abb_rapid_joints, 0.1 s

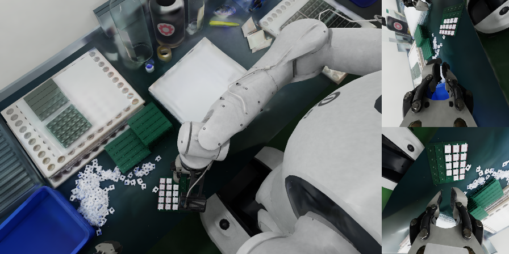R joints -20 -104 -7 -78 -43 -37 65, 230 228 84, -3 30 -95, 72 67 18, 20. L joints 149 -18 -120 -74 120 8 76, 205 487 129, 30 -76 -58, -65 28 -71, 0. Camera 158 261 819, 23 -20 -95, -66 -75 0
T_ROB_R: MoveAbsJ [-20.1,-103.6,-6.8,-77.5,-42.9,-36.9,64.9], vmax, fine, tool0;
T_ROB_R: g_MoveTo 19.9;
T_ROB_L: MoveAbsJ [148.9,-18.0,-120.0,-74.2,119.9,8.3,76.2], vmax, fine, tool0;
T_ROB_L: g_MoveTo 0.0;

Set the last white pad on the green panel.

T_ROB_R: MoveAbsJ [-18.1,-90.0,-4.3,-92.0,-37.2,-31.7,71.0], vmax, fine, tool0;
T_ROB_R: g_MoveTo 19.4;
T_ROB_L: g_MoveTo 0.3;
